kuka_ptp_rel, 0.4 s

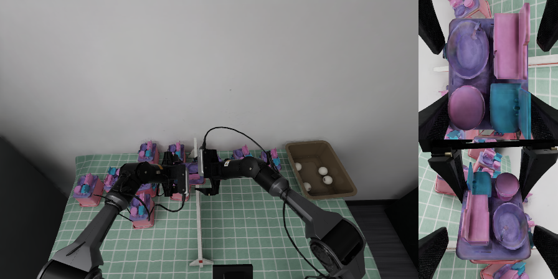R joints 35 98 -84 43 39 -94, 346 51 268, 32 73 -60, 88 1 48, 99. L joints -17 84 -72 -22 49 89, 354 118 252, 47 -41 -79, -86 -1 -51, 76. Camera -66 22 919, 66 -2 -75, -3 -100 -1

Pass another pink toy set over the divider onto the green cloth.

R: PTP_REL {A1 -0.01, A2 -0.02, A3 0.27, A4 0.25, A5 -0.17, A6 -0.38}
R: GRIP(99.5)
L: GRIP(59.4)
